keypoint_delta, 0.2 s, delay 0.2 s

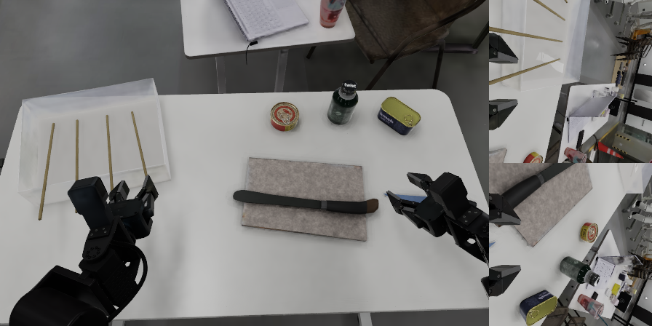R 338 746 341, -38 55 75, 76 -28 59, 51. L -209 693 320, -2 45 89, 97 -20 12, 45. Camera 873, 0 88 47, 100 0 0

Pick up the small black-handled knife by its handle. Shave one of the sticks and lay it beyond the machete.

R535490526524548453494545469 L497478512499537480511543472
